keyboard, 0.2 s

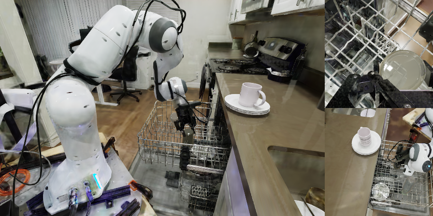R 158 559 757, 27 80 -53, -88 -2 -48, 65. Camera 580, 0 45 89, 100 0 0

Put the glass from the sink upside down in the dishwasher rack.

> a2 f5 x40
